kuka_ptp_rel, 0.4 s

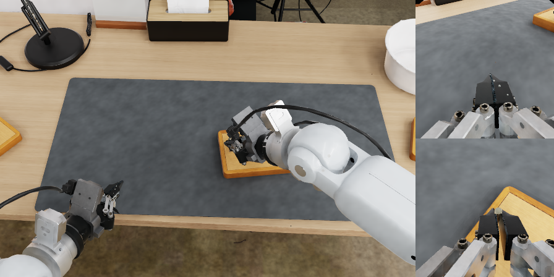R joints 5 57 -45 83 71 -38 4, 677 -12 45, 55 49 -67, 68 -74 2, 6. L joints 65 -44 -19 -114 -44 26 -4, 559 206 57, 86 -34 -37, -37 -93 -2, 0. Camera 78 17 841, 61 2 -79, 3 -100 0

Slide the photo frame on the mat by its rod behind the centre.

R: PTP_REL {A1 2.49, A2 4.03, A3 -4.67, A4 1.37, A5 6.61, A6 1.60, A7 8.55}
R: GRIP(0.0)
L: PTP_REL {A1 -16.84, A2 4.28, A3 9.30, A4 7.42, A5 -4.83, A6 8.76, A7 6.72}
